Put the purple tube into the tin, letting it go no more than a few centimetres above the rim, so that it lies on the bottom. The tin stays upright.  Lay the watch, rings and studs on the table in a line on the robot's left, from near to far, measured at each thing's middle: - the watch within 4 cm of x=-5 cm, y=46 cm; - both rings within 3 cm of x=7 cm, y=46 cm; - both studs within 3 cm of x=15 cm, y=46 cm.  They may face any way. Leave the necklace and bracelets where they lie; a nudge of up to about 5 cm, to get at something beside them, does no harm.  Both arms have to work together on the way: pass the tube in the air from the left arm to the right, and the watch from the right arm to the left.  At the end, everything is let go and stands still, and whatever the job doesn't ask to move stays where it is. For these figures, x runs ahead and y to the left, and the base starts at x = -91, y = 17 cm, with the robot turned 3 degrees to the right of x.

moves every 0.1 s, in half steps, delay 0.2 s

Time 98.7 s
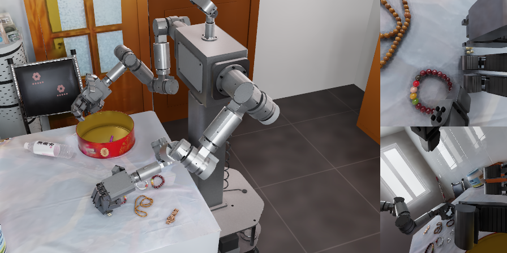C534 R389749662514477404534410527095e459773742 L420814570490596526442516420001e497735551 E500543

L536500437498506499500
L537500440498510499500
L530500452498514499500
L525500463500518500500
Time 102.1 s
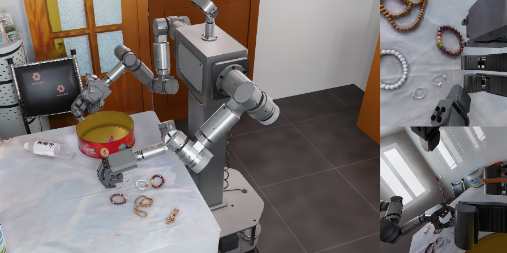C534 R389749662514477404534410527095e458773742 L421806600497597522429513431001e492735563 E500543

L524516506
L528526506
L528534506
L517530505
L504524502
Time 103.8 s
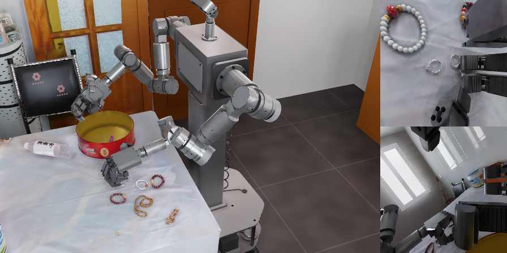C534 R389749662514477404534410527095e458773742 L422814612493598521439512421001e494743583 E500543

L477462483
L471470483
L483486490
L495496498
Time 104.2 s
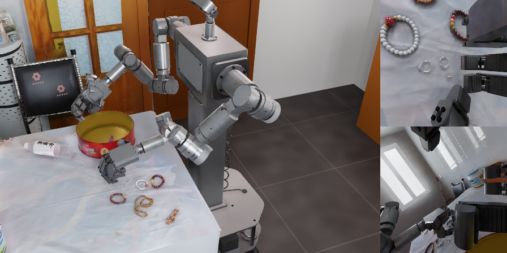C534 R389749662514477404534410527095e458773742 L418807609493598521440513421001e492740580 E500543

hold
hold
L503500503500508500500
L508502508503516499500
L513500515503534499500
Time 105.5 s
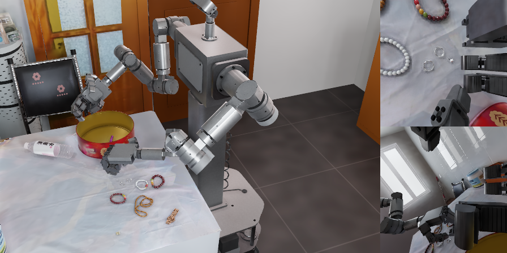C534 R389749662514477404534410527095e458773742 L425806621512596524402516488001e493726552 E500543

L508500508499526502500e512502479
L503500503500512500500e508506486
hold
hold
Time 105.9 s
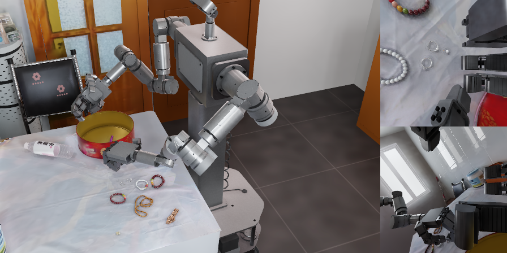C534 R389749662514477404534410527095e458773742 L427805623517596522402515509001e494723547 E500543

hold
L510508491
L522516486
L525528483
L523534482
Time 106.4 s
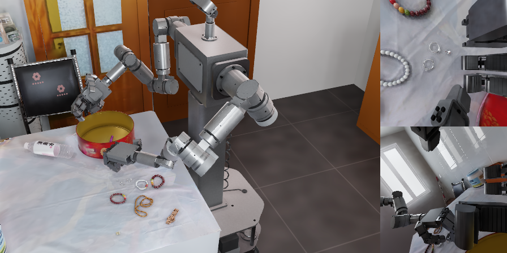C534 R389749662514477404534410527095e458773742 L429807622517596521402515509001e495724546 E500543

L513530490
L503524497
L500514500
L499504502
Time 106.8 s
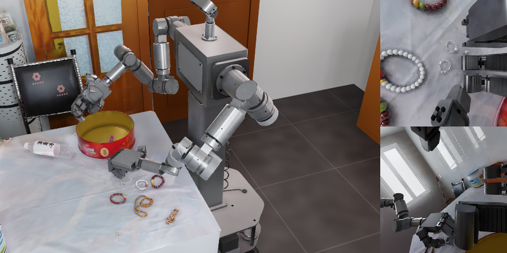C534 R389749662514477404534410527095e458773742 L432814619517596521402515509001e497728545 E500543

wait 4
L500502500
L500504500
hold
hold
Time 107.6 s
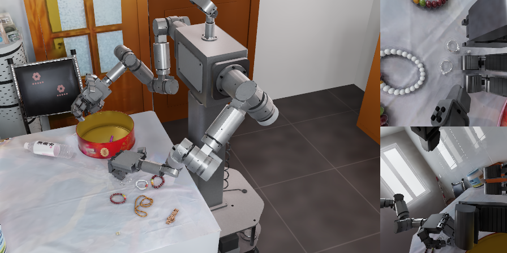C534 R389749662514477404534410527095e458773742 L432814619517596521402515509001e498729545 E500543

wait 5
L500500500
L496500494
L492500488500498500500
L480500476500486500500
L470500465500478500500
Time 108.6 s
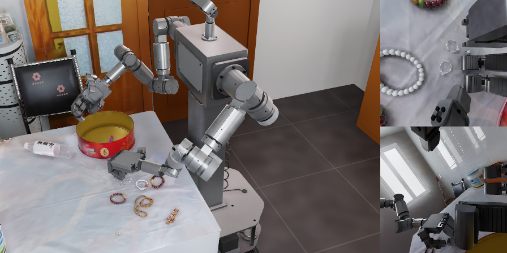C534 R389749662514477404534410527095e458773742 L432814619517596522402515509001e498729545 E500543

L465500452500478500500
L463500444500480500500
L463502440500478500500
L466502439500476500500
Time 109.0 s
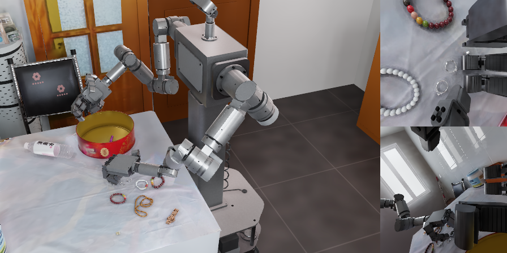C534 R389749662514477404534410527095e458773742 L423814607513596524402515491001e498729545 E500543

L470502450500466500500
L470500458500456500500
L475502472503452499500
L477502477503450499500
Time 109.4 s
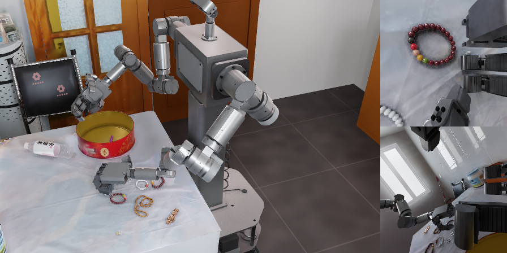C534 R389749662514477404534410527095e458773742 L416814596505597526408515464001e498732547 E500543

L482502477503450499500
L485502476501452498500
L491502470500452500500e481510564
L496500463502454501500e482504560
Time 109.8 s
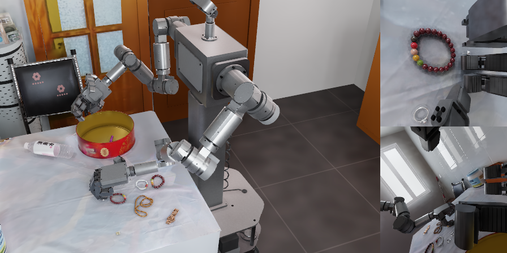C534 R389749662514477404534410527095e458773742 L412814590496596526427515433001e495736557 E500543

L508498451500468500500
L521500442500482500500
L529500434500492500500
L533502434
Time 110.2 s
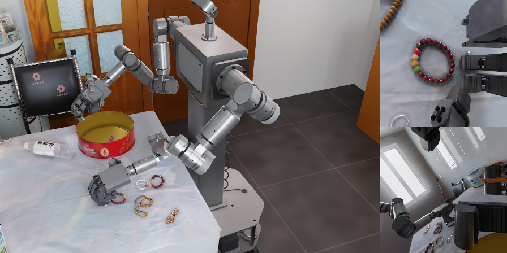C534 R389749662514477404534410527095e458773742 L415814580490596526442515420001e494737559 E500543

L534502432
L536500433
L533500436
L531502439
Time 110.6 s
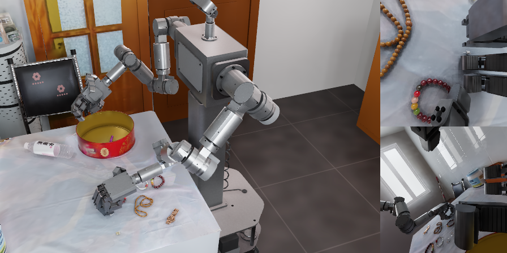C534 R389749662514477404534410527096e458773742 L422814567490596526442516420001e498735548 E500543

L526502450
L520500461
L516500470
L512500477
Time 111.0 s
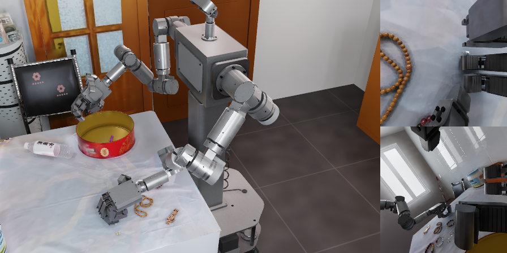C534 R389749662514477404534410527096e458773742 L427814557490596526442515420001e501732541 E500543

L505498489
L501496498
L491480500
L482462496
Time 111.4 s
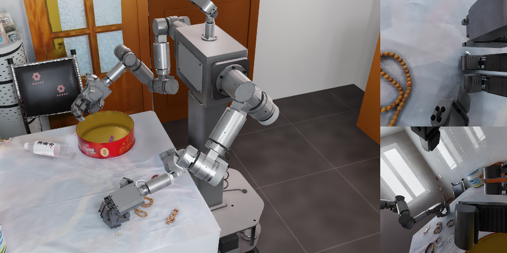C534 R389749662514477404534410527096e458773742 L428813555490596525442515420001e502730539 E500543

L474462491
L470470484
L483484490
L497496497
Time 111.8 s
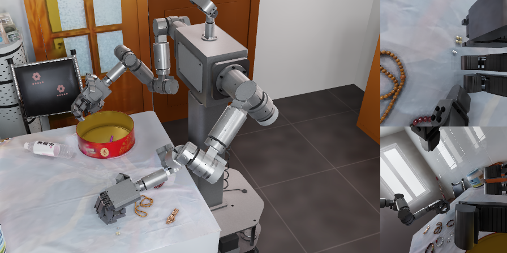C534 R389749662514477404534410527096e458773742 L424806554490596525442515420001e501726538 E500543

hold
hold
hold
hold
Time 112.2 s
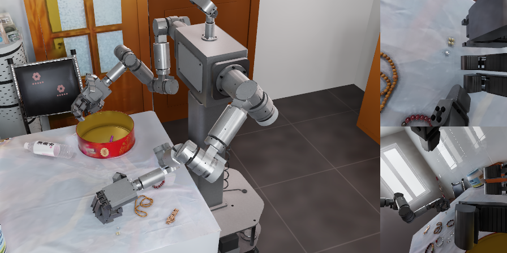C534 R389749662514477404534410527096e458773742 L423805553490596525442515420001e501725538 E500543

L501502518500504500500
L501502533500508500500
L503500567500516500500
L505500594500524500500
L504500605500528500500
L505500612500530500500
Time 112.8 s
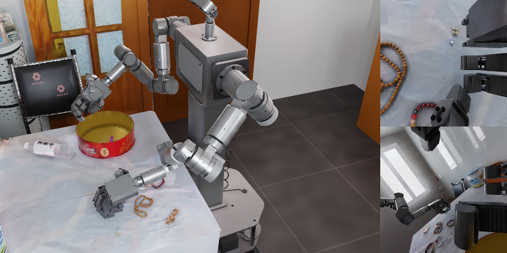C534 R389749662514477404534410527096e458773742 L424806568494596526432515428001e499726541 E500543

L506500614500530500500
L506502614500530500500
L506500614502528501500e488516532
L506500614500528500500e489516535
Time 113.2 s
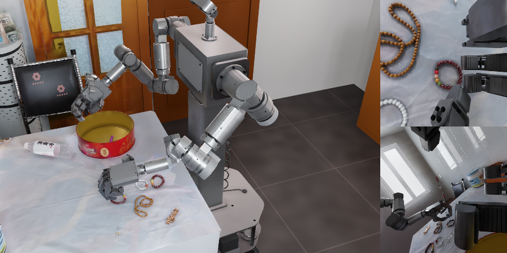C534 R389749662514477404534410527096e458773742 L425806589499596527419515443001e496727547 E500543

L505502612500528500500
L505500607502528501500
L505500574502520501500
L502500549500512500500
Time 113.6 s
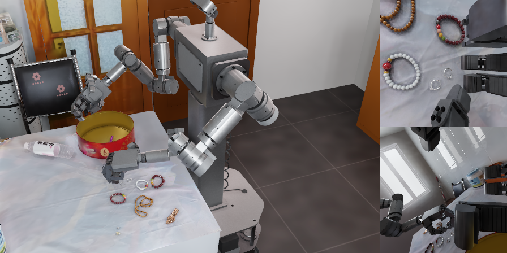C534 R389749662514477404534410527096e458773742 L426806613505596527409515461001e493730554 E500543

L500500524
L501500507
hold
hold
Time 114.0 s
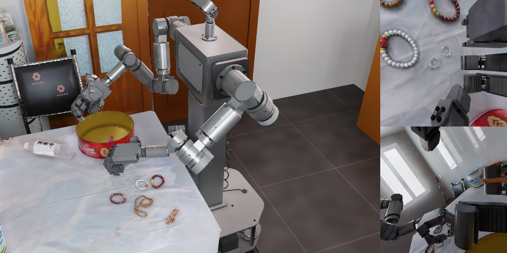C534 R389749662514477404534410527096e458773742 L426806619506596526407515466001e492730557 E500543

hold
L513508499
L525516498
L530526500
L529534498
L518530499
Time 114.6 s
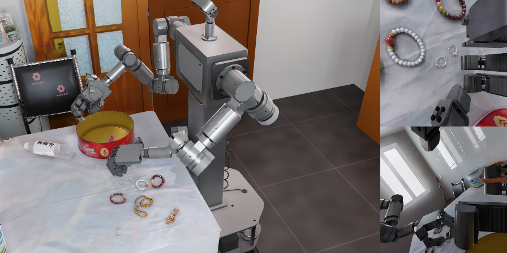C534 R389749662514477404534410527096e458773742 L431810620506596526407515466001e493733558 E500543

L504524500
L500514496500502500500
L501506492500504500500
L504502480500520500500
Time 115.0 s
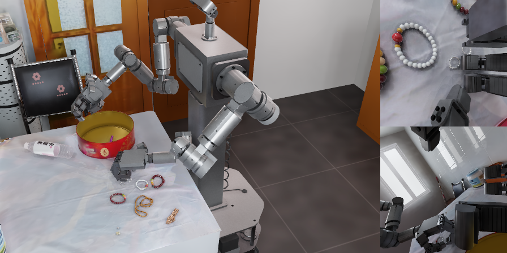C534 R389749662514477404534410527096e458773742 L433814619506596526407515467001e495734556 E500543

L510502472500536500500
L512500464497544501500
L513500464497548501500
L512502462496550500500
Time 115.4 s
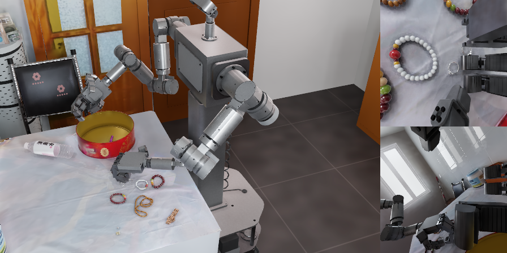C534 R389749662514477404534410527096e458773742 L435814615512596526402516489001e496730549 E500543

L510502463497550501500
L501502459497550503500
L496502455497550503500
L482502457497536501500
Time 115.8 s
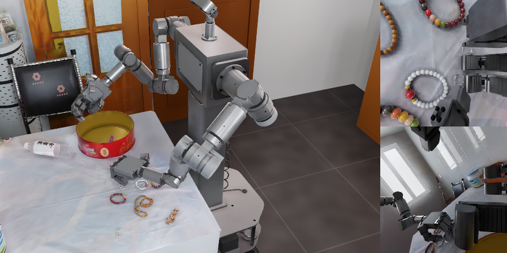C534 R389749662514477404534410527096e458773742 L436813607522596519406516530001e498724542 E500543

L467504455495526502500
L460500476497494501500
L460502491498466504500
L467500496503454499500e514502478
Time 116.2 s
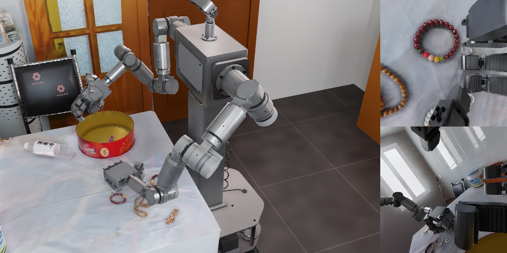C534 R389749662514477404534410527096e458773742 L429814599521597515408515535001e498724542 E500543

L467500496503450497500e513508481
L469502495501450498500
L472502494501450498500
L475502498503448497500
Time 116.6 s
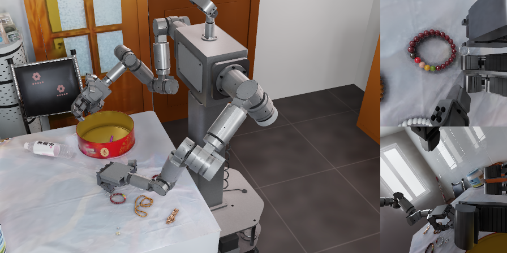C534 R389749662514477404534410527096e458773742 L422814597514597520401514504001e499725541 E500543

L475500498503450499500
L477502498503450499500
L476500500503452499500
L479500493504452500500
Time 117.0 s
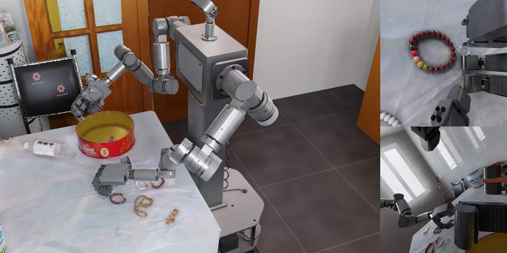C534 R389749662514477404534410527096e458773742 L417814596506597525407514467001e497730547 E500543

L481504487503450499500
L482504481500450500500
L486504478502450501500
L490502474503450499500e487516575
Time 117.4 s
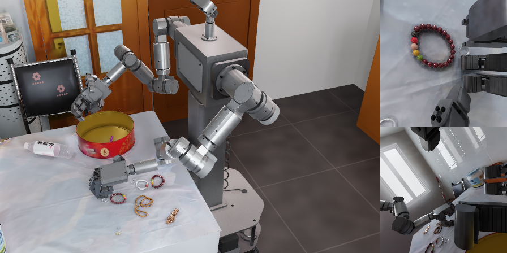C534 R389749662514477404534410527096e458773742 L411814592495596526428514432001e494736562 E500543

L492502473501450498500e486508581
L498500464500452500500
L507502459502452501500
L526502457500462500500
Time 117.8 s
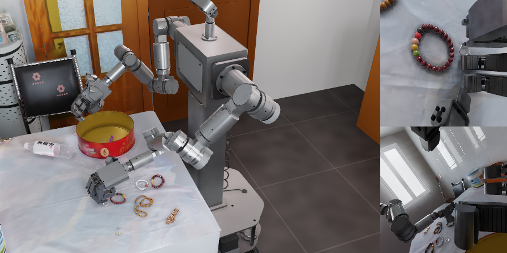C534 R389749662514477404534410527096e458773742 L410813584485596523458515410001e492740574 E500543

L539504452501472498500
L547502448500486500500
L555502450
L556502446500496500500
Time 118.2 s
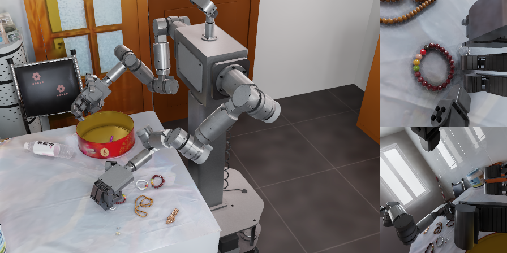C534 R389749662514477404534410527096e458773742 L417813576481596521473515405001e493741576 E500543

L552500446500494500505
L551500444498484499500
L500500500500500500500 B500500500
L500500500500500500500
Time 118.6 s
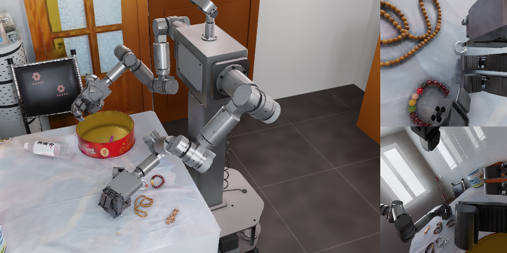C534 R389749662514477404534410527096e458773741 L427814566481596519478514403001e494741566 E500543

L512496503
L513500486
hold
L500494500
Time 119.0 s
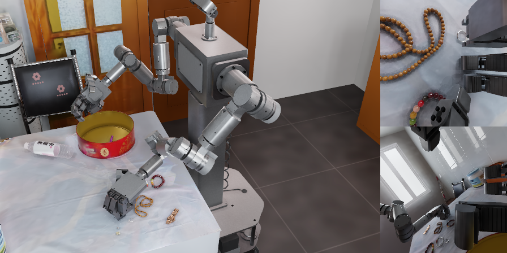C534 R389749662515477404534410527096e458773741 L428814566481596519479515403002e495741565 E500543

L500488500
L501478487500498500500
L502472477500494500500
L502474461498490499500e506496472
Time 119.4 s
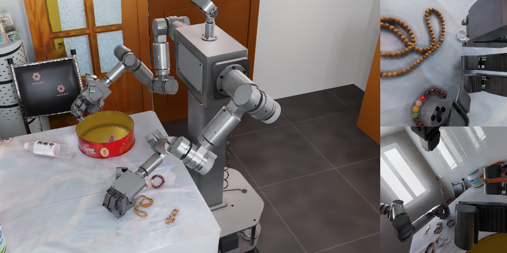C534 R389749662515477404534410527096e458773741 L428810565480596520480516403002e495740562 E500543

L503480453498490499500e509500469
L501486463500492500500
L502494477500494500500
L501496487
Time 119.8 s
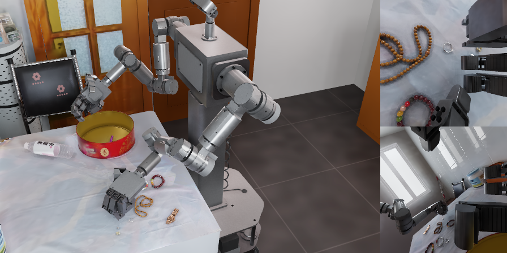C534 R389749662515477404534410527096e458773741 L429807558480596518486515402002e496738558 E500543

L502500496
hold
hold
L507504510500504500500
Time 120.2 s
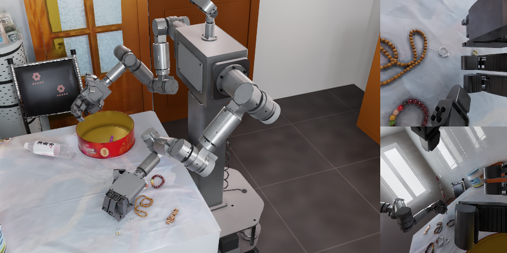C534 R389749662515477404534410527096e458773741 L429806557480596517487515402002e496738557 E500543

L513510521500510500500
L520516533500516500500
L528520541501518498500
L520524529499512497500
L510528513498506499500
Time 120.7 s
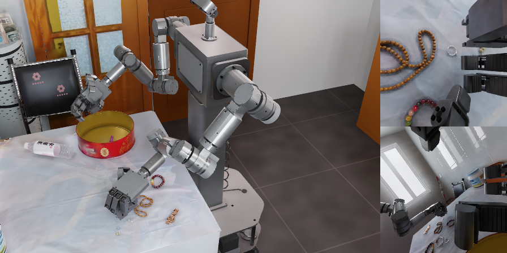C534 R389749662515477404534410527096e458773741 L433809564482596520476515404002e497740557 E500543

L504524506e512524503
L501518503
L499510502
L500504500
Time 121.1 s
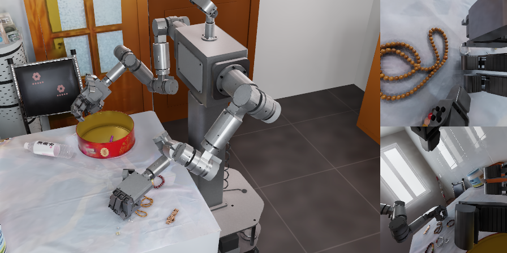C534 R389749662515477404534410527096e458773741 L434813565483597520474515404002e499743558 E500543

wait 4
L499502502
L499500502
L506500496
L511500490
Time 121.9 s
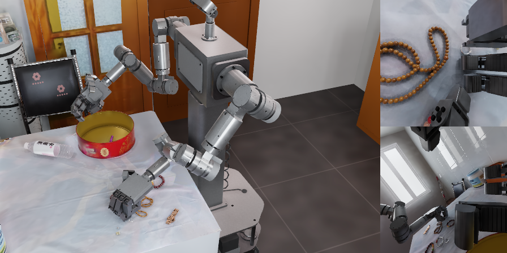C534 R389749662515477404534410527096e458773741 L434814565483597519474515404002e499744557 E500543

L525500478
L536500468
L538500464
L534500467
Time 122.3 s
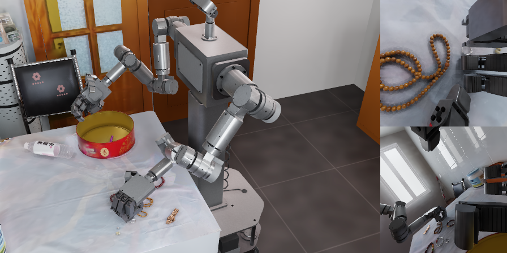C534 R389749662515477404534410527096e458773741 L440814561482596521474515405001e501743553 E500543

L527502475
L522502479
L510498491
L502496496
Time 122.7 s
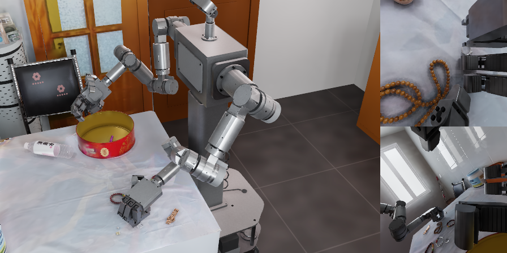C534 R389749662515477404534410527096e458773741 L445814556482596520474515405001e503742548 E500543

L491480496
L484462491
L480462482
L478470475e504480476
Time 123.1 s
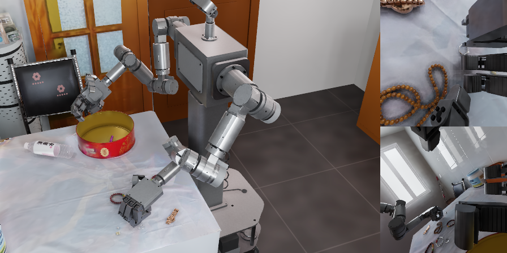C534 R389749662515477404534410527096e458773741 L444810555483596520474515405002e503740545 E500543

L487486485e507494485
L495496496
hold
hold
